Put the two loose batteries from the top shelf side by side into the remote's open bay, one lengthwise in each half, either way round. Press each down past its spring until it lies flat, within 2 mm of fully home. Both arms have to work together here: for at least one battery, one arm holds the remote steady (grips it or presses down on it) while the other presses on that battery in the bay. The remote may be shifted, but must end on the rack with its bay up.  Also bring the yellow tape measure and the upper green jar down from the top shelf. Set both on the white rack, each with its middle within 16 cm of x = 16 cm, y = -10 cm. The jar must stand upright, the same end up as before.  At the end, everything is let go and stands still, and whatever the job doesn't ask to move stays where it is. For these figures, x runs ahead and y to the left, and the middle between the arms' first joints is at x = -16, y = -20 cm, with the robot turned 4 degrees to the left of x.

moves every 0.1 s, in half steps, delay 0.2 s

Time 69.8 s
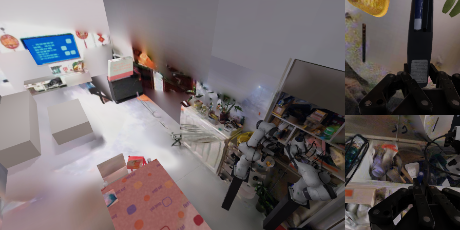C538 R833873554536587532433501574009e799841415 L807954603498600502422497562042e746798572

R448584507507494496491e542504471 L499512498
R441584509508492494491 L499512498
R447564509505492497491 L499512498
R445566511504492499491 L499512498
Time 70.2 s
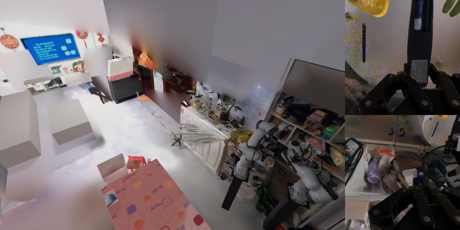C538 R829886555539585536432500573009e801844412 L807954603498600502422497562042e746798572

R440574513504492501491 L499512498
R431588515502492501491 L499512498
R436576510500492500491 L499512498
R433580507498492499491e502464513 L499512498
